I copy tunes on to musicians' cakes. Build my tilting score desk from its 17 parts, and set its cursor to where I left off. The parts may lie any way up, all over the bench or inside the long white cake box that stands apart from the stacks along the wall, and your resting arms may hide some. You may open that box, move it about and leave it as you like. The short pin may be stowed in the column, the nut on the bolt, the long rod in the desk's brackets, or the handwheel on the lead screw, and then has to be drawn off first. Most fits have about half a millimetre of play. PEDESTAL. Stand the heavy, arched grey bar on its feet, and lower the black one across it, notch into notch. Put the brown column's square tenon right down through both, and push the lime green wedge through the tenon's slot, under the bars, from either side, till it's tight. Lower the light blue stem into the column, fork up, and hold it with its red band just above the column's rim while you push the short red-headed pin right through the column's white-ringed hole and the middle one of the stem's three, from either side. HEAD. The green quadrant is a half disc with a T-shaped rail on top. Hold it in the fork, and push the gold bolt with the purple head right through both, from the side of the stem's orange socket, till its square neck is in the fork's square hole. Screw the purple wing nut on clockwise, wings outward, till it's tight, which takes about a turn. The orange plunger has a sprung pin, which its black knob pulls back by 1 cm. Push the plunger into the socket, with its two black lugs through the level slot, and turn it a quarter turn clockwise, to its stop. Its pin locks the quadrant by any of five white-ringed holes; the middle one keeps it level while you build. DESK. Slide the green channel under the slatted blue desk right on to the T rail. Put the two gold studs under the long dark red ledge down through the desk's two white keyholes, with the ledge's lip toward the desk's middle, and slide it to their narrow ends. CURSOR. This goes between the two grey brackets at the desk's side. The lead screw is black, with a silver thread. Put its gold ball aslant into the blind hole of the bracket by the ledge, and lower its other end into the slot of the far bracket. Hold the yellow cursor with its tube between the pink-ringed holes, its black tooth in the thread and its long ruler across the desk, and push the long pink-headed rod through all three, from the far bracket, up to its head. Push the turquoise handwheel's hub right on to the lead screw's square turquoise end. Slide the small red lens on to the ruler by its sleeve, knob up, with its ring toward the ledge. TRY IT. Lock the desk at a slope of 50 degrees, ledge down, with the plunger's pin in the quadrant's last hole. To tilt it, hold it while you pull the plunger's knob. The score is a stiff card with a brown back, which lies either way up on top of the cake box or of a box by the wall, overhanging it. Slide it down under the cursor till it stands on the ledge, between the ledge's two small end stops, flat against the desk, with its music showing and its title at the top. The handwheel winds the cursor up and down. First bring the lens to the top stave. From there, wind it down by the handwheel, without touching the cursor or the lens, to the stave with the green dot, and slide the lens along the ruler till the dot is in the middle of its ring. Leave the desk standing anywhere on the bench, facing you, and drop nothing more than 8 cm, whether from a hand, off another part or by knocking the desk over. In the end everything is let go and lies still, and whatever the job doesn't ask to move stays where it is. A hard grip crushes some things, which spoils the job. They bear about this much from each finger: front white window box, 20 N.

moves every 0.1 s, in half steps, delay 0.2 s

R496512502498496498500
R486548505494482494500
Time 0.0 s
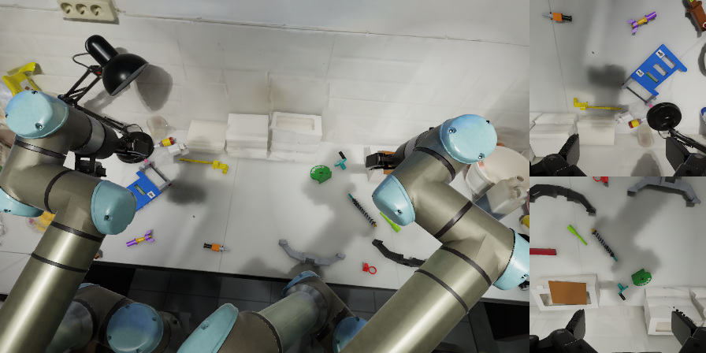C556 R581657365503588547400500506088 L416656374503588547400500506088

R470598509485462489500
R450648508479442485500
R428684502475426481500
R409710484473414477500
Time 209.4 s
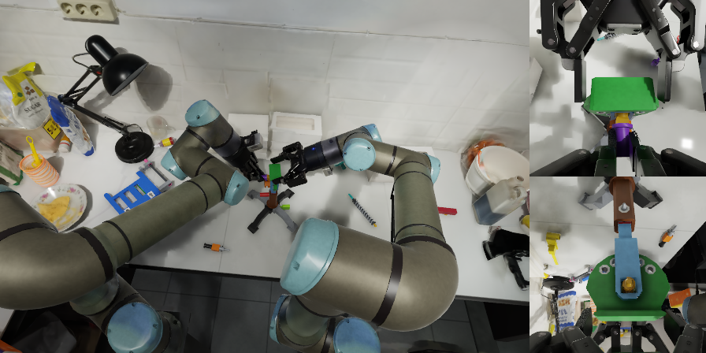C556 R508697389414550496504499400074 L502705388548587499504497400015

hold
R502500500
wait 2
R508498500
R514494501
R526486501
R532480502
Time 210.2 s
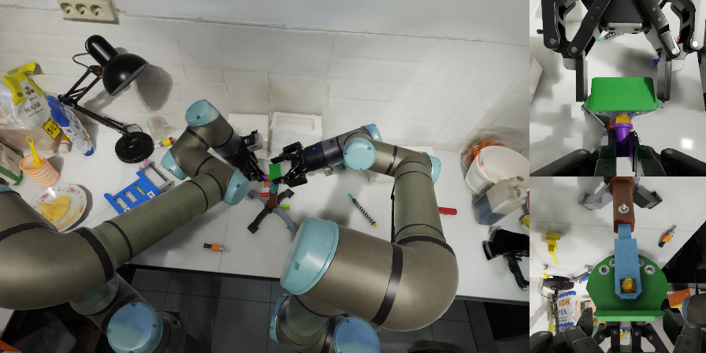C556 R509697389414550496504499400074 L502705388548587499504497400015

R542450502
R546422502
R532438500
R514474499
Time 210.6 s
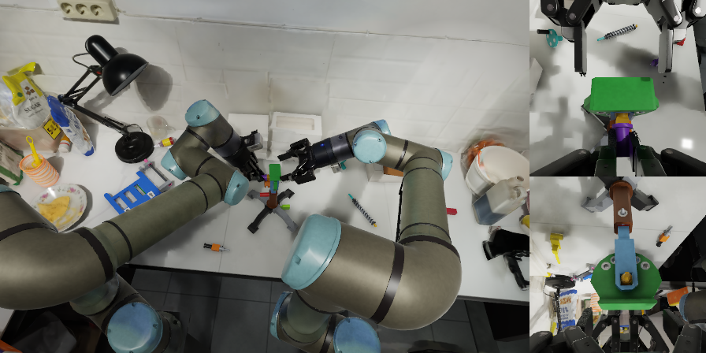C556 R516689389414550496504499400074 L502705388548587499504497400015

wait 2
L502500500
L504500500
L506500500
L508500500
L506500500
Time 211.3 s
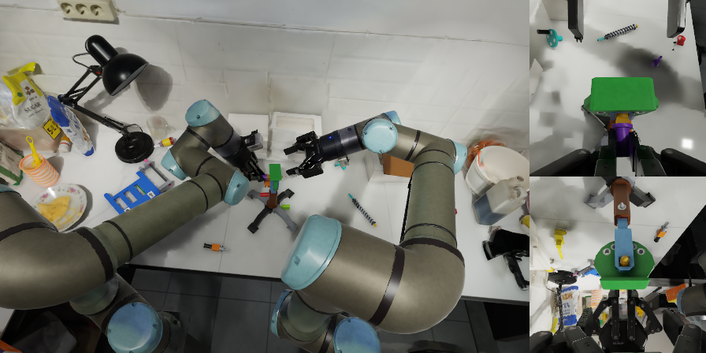C556 R518686389414550496504499400074 L502705388548587499504497400015

L506500500
L506500500
L508500500
L506500500
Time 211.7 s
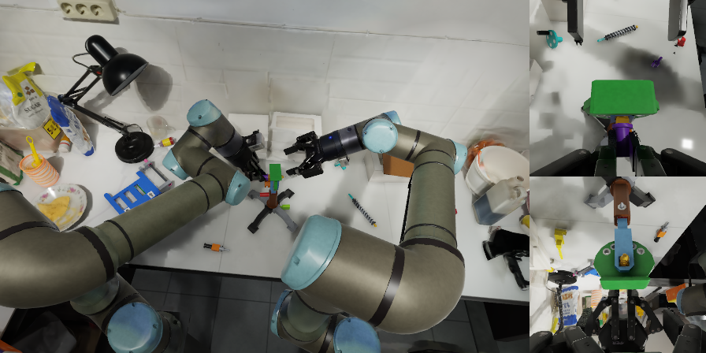C556 R518686389414550496504499400074 L503705388548587499504497400015

L506500500
L506500500
L506500500
hold
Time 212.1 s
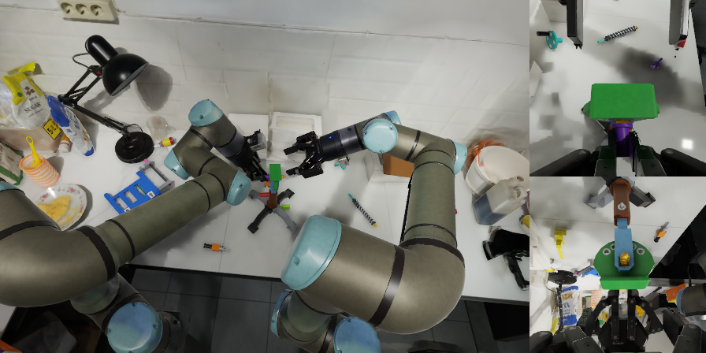C556 R518686389414550496504499400074 L504705388548587499504497400015

hold
L502500500
L504500500
L506500500
L506500500
hold
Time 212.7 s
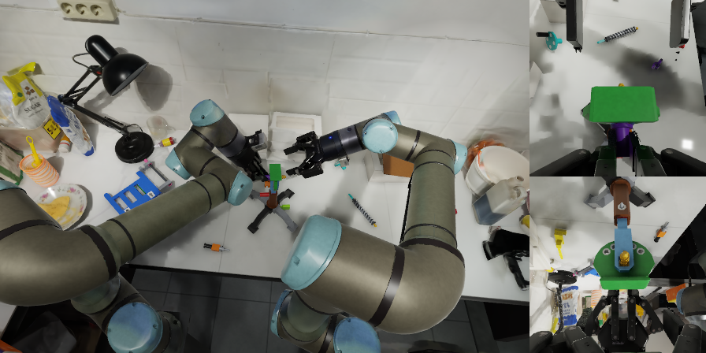C556 R518686389414550496504499400074 L505705388548587499504497400015

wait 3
L498502500
L496500500
L496500500
L494500498
L496500498
hold
hold
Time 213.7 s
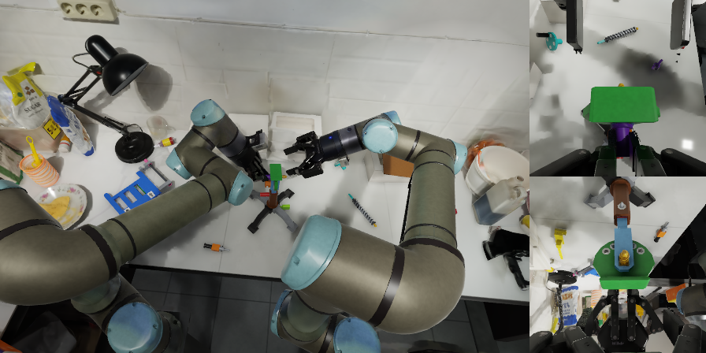C556 R518686389414550496504499400074 L505705389548587499504497400015

hold
R500476500
R500450500
R500430500
R500432500
R500458500
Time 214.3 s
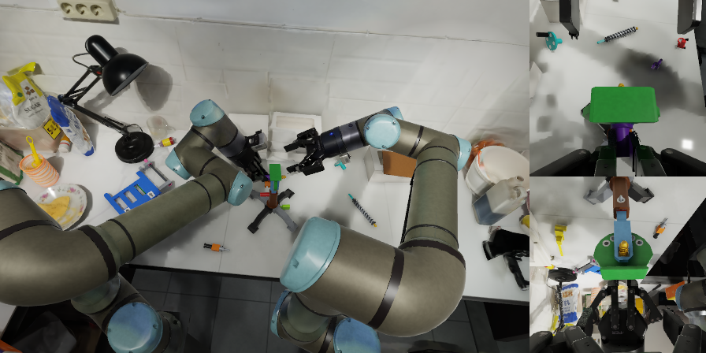C556 R518679389414550496504499400074 L505705388548587499504497400015

R502482502
hold
hold
hold
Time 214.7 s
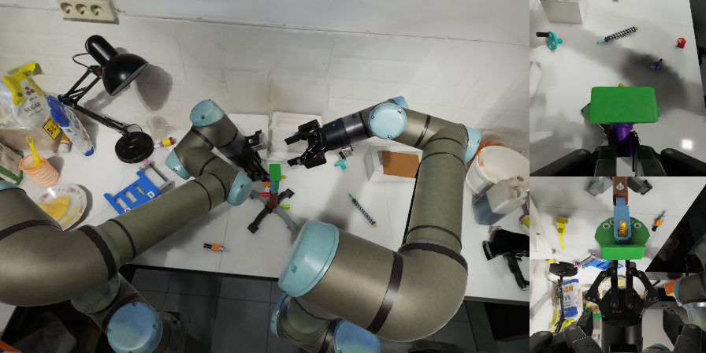C556 R518673389414551496504499400074 L505705388548587499504497400015

R502506498502498498500
R507526490506494494500
R515554477511488485500
R526580465517482477500
R538602454520478469500
R547620448522474465500
R557632445524470459500
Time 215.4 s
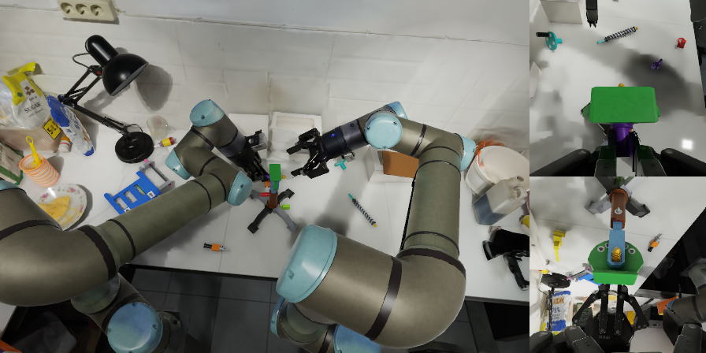C556 R522687383422562493515507401074 L505705388548587499504497400015

R567638445526468455500
R577638442526468451500
R583632442523470449500
R587622444521470449500
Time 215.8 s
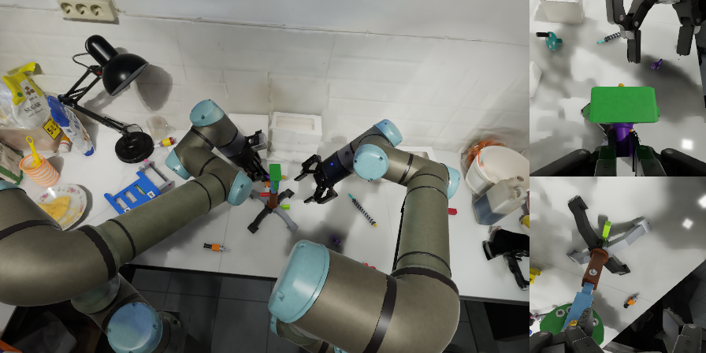C556 R534712373444582491537515408074 L505705388548587499504497400015

R590608448519472449500
R586592450516476453500
R580576452514480455500
R570560456510482461500
